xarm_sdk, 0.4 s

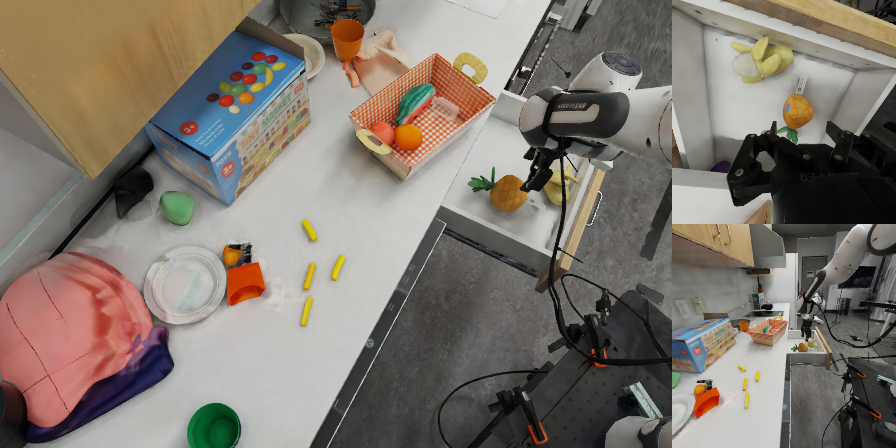R 524 -278 -40, 7 10 -99, -56 83 4, 88. Camera 348 439 906, 34 -29 -89, -65 -76 0
arm.set_servo_cartesian([523.9, -278.4, -39.6, 177.6, 6.4, -146.3])
arm.set_gripper_position(846)

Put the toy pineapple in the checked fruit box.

arm.set_servo_cartesian([520.0, -268.4, -67.1, 179.7, 7.8, -132.4])
arm.set_gripper_position(850)
